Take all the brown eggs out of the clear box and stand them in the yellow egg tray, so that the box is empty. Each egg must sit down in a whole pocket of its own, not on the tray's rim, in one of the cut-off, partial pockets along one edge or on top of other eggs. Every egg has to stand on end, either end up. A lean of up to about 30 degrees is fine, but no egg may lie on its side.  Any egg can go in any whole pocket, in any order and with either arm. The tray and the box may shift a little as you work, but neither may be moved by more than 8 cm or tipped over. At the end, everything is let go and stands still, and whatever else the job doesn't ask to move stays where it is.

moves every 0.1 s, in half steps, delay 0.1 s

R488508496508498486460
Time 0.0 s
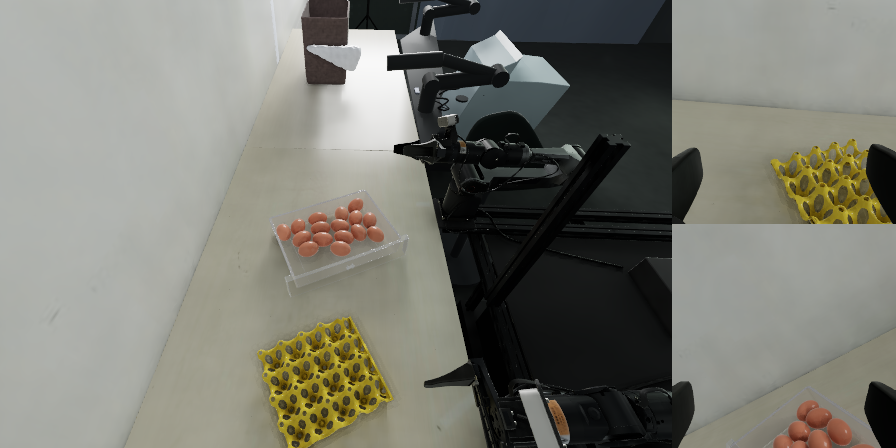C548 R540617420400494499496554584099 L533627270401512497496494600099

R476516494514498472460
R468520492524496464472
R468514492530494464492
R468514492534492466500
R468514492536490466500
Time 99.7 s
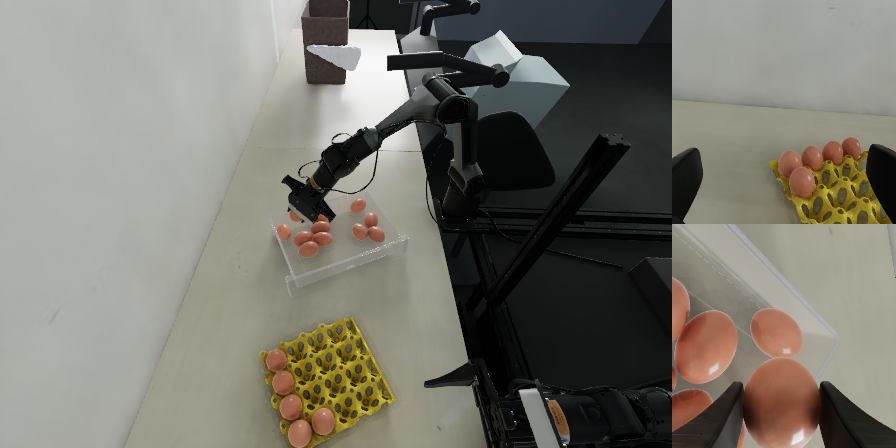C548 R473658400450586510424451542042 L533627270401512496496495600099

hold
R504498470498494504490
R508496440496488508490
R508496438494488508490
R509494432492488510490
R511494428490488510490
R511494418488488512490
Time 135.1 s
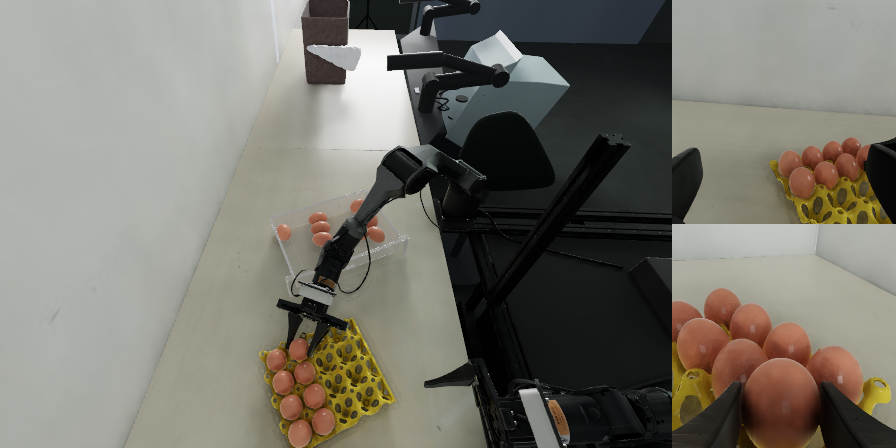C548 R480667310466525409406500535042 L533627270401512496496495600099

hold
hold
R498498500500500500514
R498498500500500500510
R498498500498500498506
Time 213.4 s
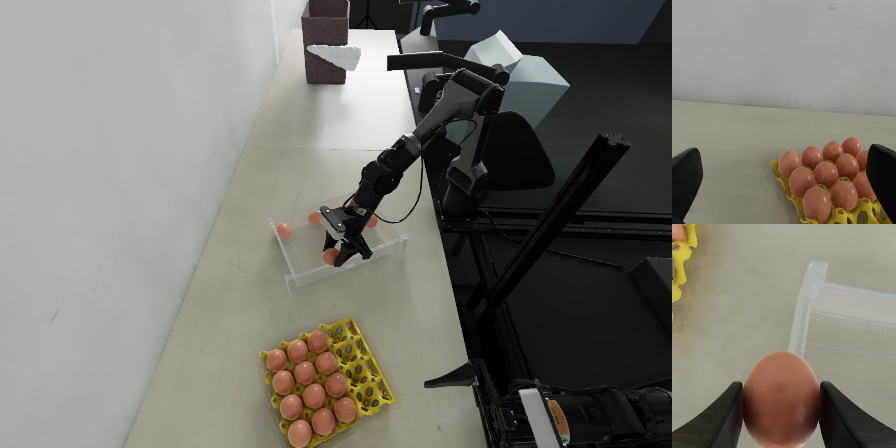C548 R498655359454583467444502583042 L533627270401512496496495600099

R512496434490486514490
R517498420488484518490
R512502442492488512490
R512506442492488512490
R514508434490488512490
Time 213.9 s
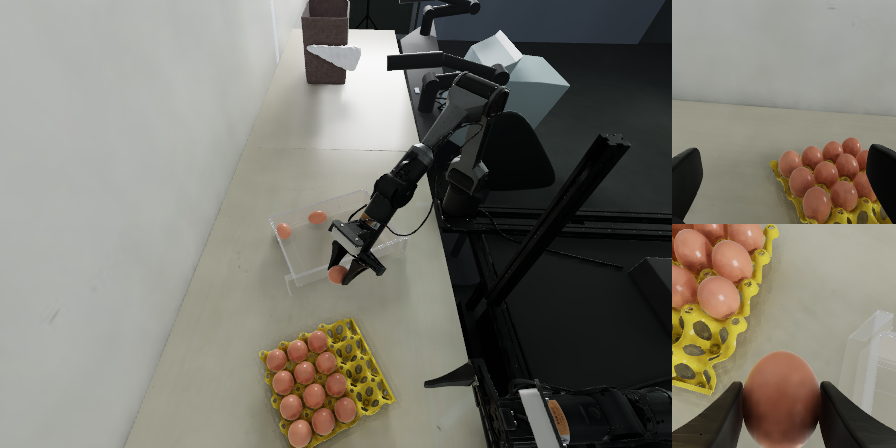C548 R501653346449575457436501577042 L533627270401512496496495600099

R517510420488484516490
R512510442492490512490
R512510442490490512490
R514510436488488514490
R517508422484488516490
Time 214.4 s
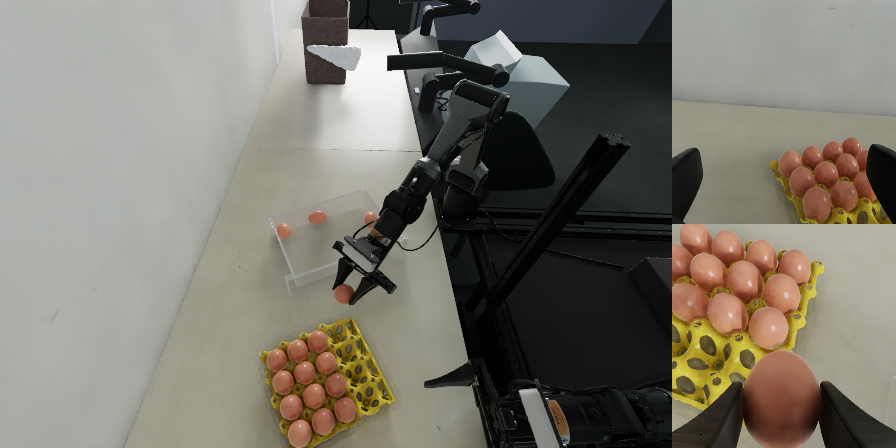C548 R504653332446565447430500571042 L533627270401512496496495600099

R521508414482486520490
R519508414480486522490
R515506418480488520490
R515506418480490522490
R515506414478490524490
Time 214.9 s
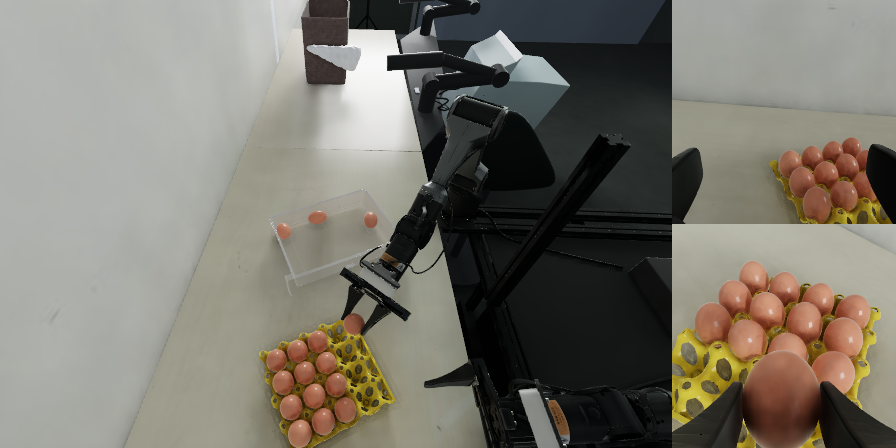C548 R510655314445548432422498562042 L533627270401512496496495600099

R513504422478492522490
R511506422476494524490
R511510420474494526490
R506510436478496524490
R508514444480498522490
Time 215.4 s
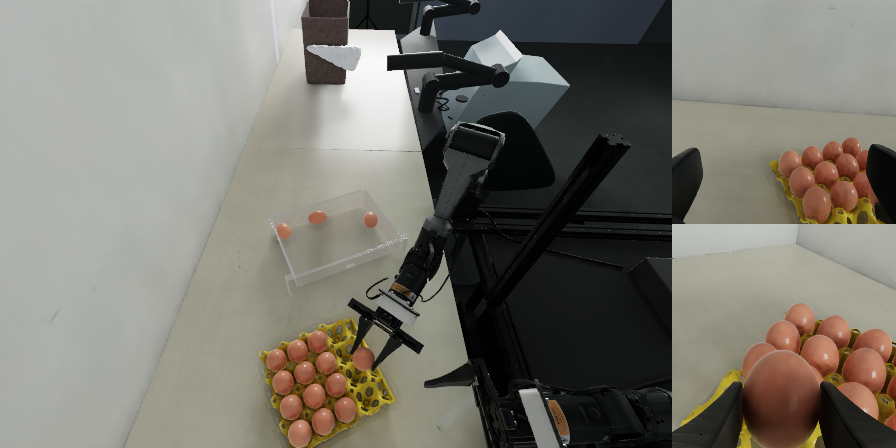C548 R514658298443528423419495558042 L533627270401512496496495600099

R504518452482500520490
R502518456484500518490
R500516466486500514490
R500516476490500510490
R498516482494502506490
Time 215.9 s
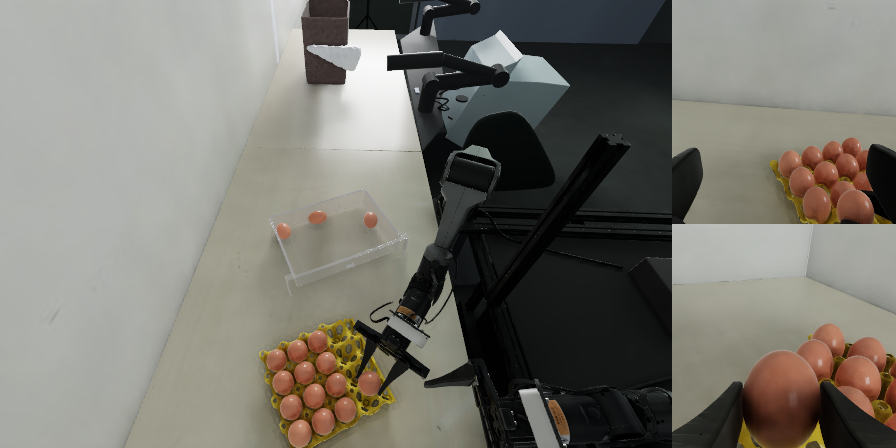C548 R515661291442516420419493558042 L533627270401512496496495600099

R498518486496502504490
R498518486
R496514490
R496516492
R496516494
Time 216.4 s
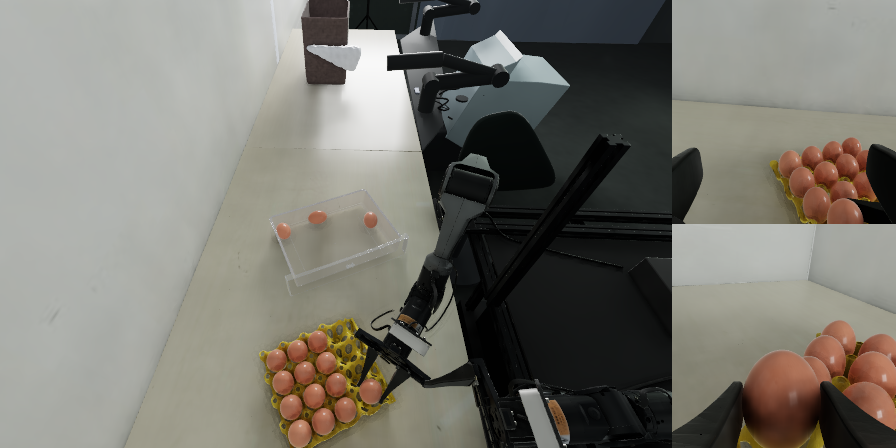C548 R516665289442515420419493558042 L533627270401512496496495600099

R496514494
R496510496
R496506496
R496504496
R496504496
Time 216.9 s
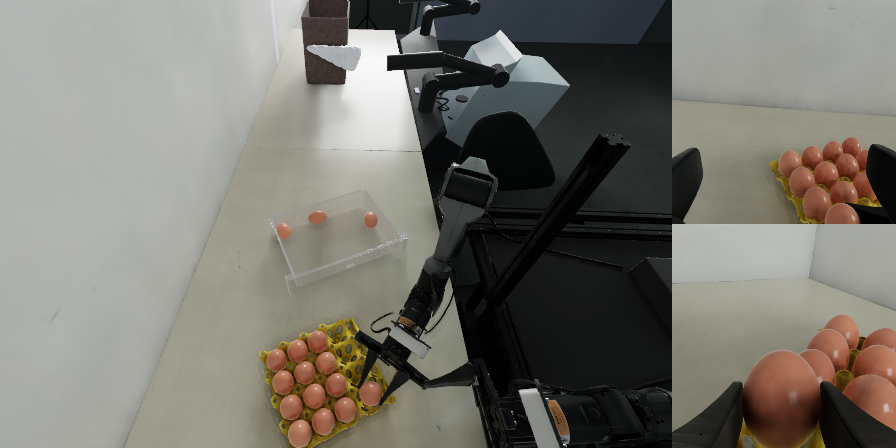C548 R516666289442515420419493558042 L533627270401512496496495600099

R494502498
R494502498
R496502498
hold
hold
hold
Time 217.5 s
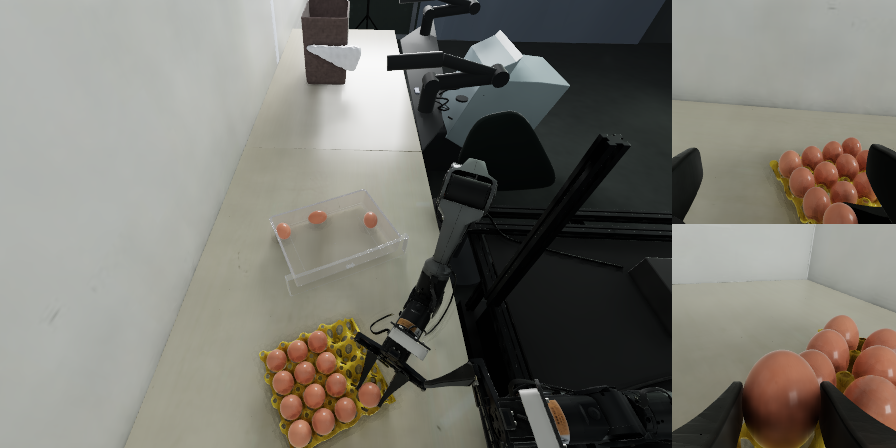C548 R515666289441514420419492558042 L533627270401512496496495600099

hold
hold
R500500500502500500514
R500500500502500500513
R500498500502500500508
R500498500
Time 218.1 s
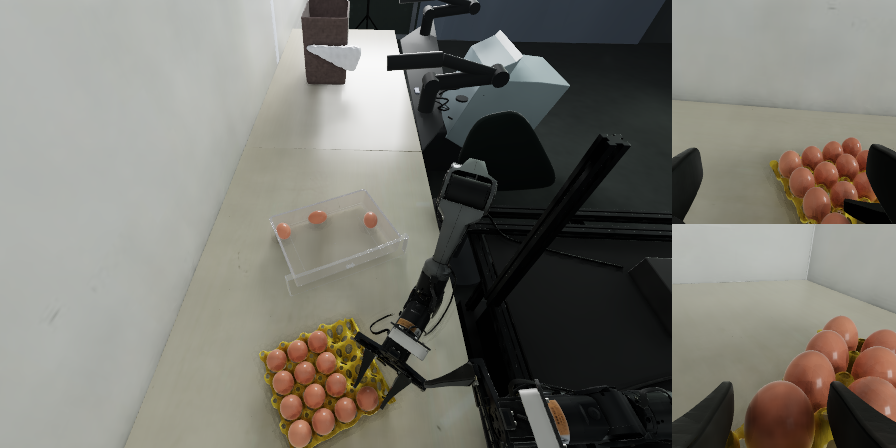C548 R515666289441514421419492558053 L533627270401512496496495600099

R502478508502498496500
R506460514504496492500
R514448528514494482500
R516448538522492476500
R520456548528492470500
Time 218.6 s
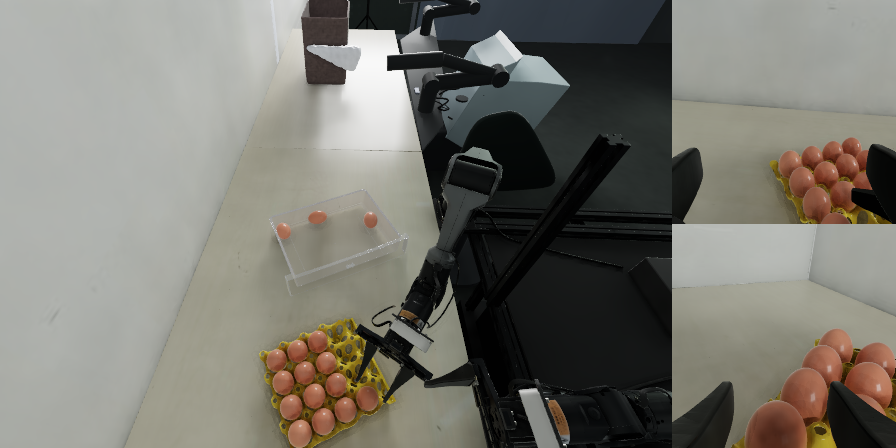C548 R517657291444521420418494556053 L533627270401512496496495600099

R524464554530492468500
R526472558532494468500
R526478560534496468500
R518492542526496478500
R512504526516498488500
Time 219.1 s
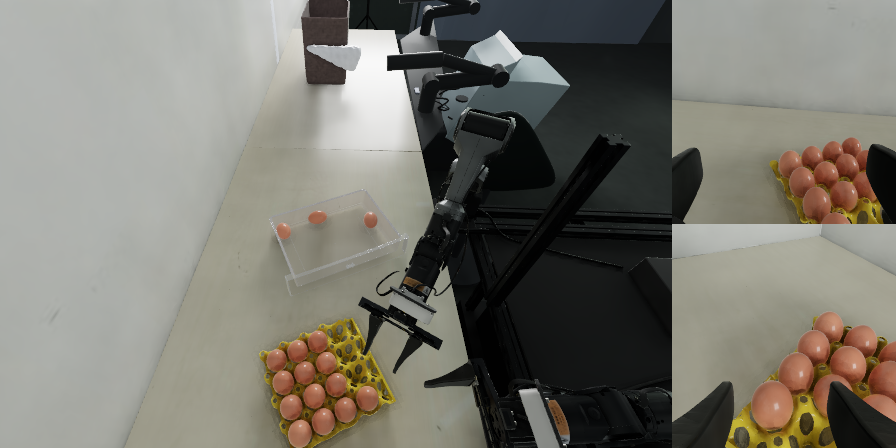C548 R521648301453546425415500553053 L533627270401512496496495600099

R506510514508500494500
R504508510
R502506510
R502506508
R502504508
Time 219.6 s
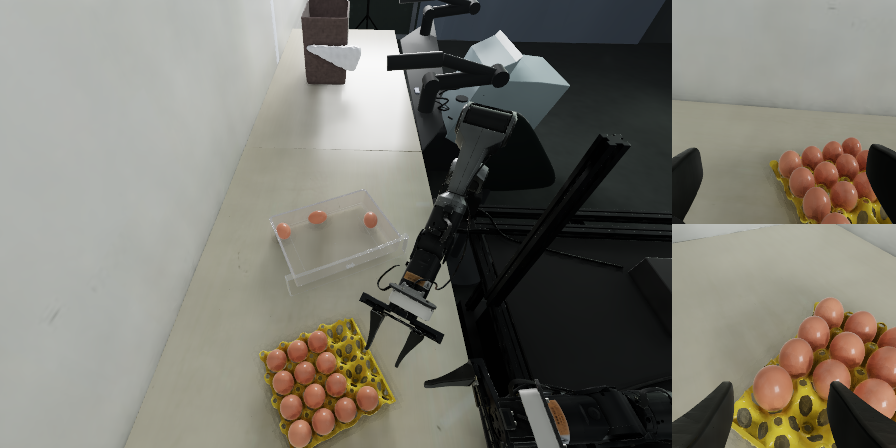C548 R521649302454549426415500552053 L533627270401512496496495600099

R500504506
R500502504
hold
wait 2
R498504530508500500494
R498506560518500500494
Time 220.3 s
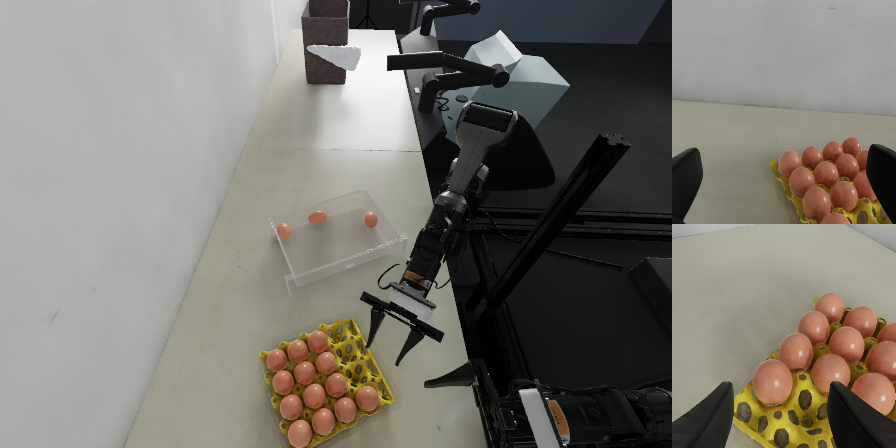C548 R522650304454550427415500553051 L533627270401512496496495600099

R498508562518500500500
R500508566522496502500
R501510572524494504500
R503512582528494504500
R502510562522494504500
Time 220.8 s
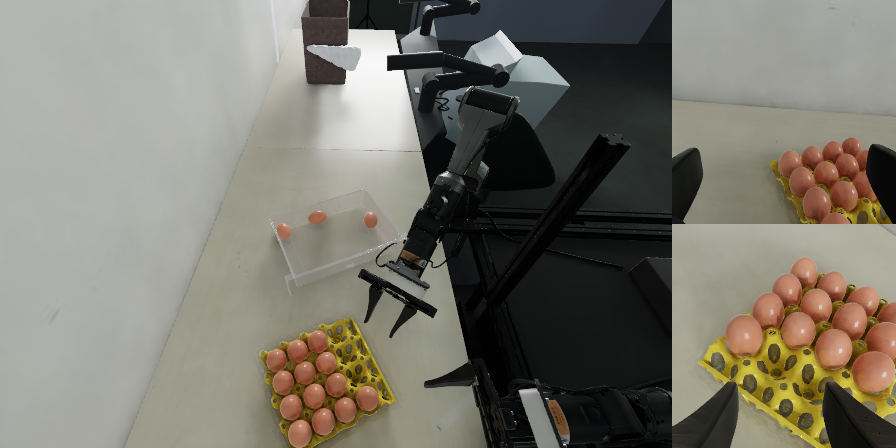C548 R521651321454561436415492552048 L533627270401512496496495600099

R502510562524494504500
R501510570526494504500
R501512582530494502500
R502510562524494502500
R502510564524494502500
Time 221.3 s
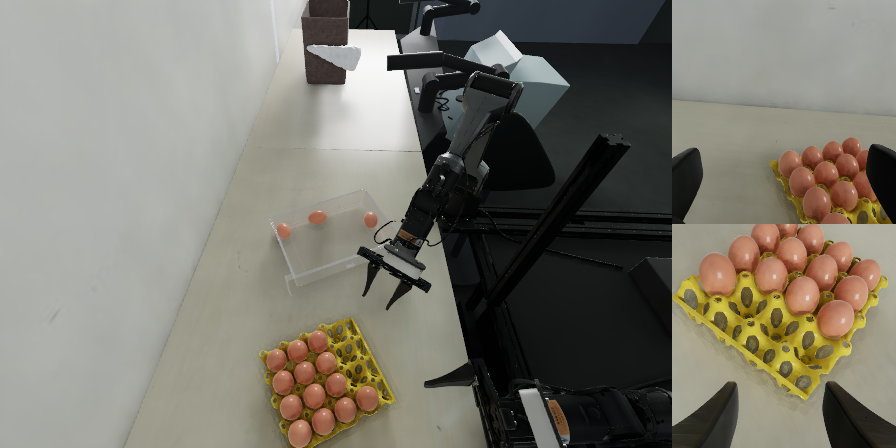C548 R521652334455570445414483549048 L533627270401512496496495600099

R501510572526492502500
R499512586532494500500
R502512562524494500500
R502512562524496498500
R501512572528494500500
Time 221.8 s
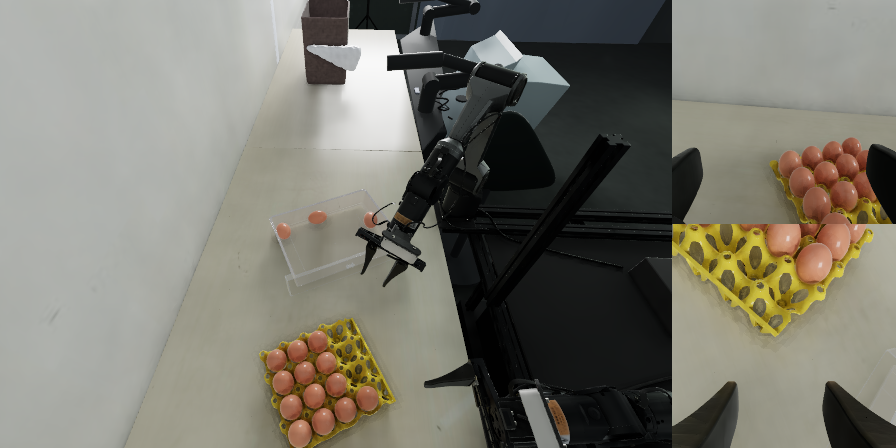C548 R521653348456578456413476544048 L533627270401512496496495600099

R501512582534492498500
R501514588536490496500
R501514590538490494500
R503512580534490494500
R503514582536490490500
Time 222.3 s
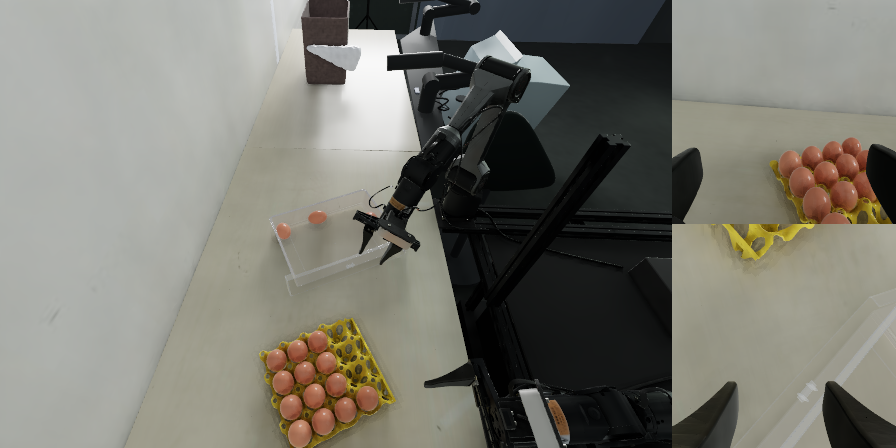C548 R521655367461588474410470533048 L533627270401512496496495600099

R501514586538488488500
R501510572532490490500
R497506570532488486500
R495506574534488482500
R496504556526490486500
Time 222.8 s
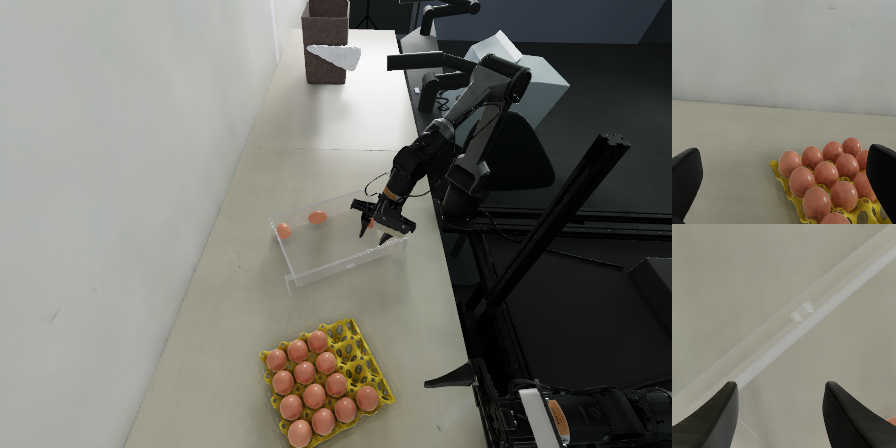C548 R522656383471596492406474522048 L533627270401512496496495600099

R500512558528488480500
R500518566530486474500
R499520574534484466500
R501520574534484462500
R502516550524488472500
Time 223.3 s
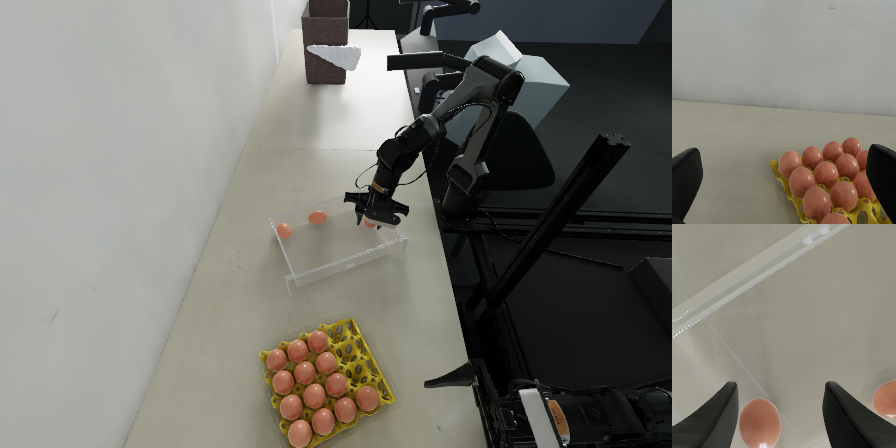C548 R522658394487599507402487512048 L533627270401512496496495600099

R502514544520488472500
R502516542518488470500
R500514540516490472500
R502514536514492474500
R502514530512494478500
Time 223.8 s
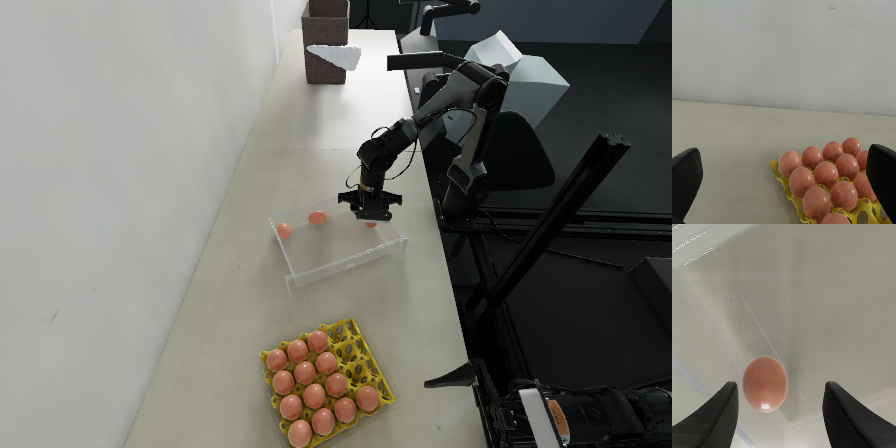C548 R522660403505598518400504506048 L533627270401512496496495600099

R502512526510494480500
R500512524508494484500
R500512522508496484500
R500512522508496484500
R500510522508496484500
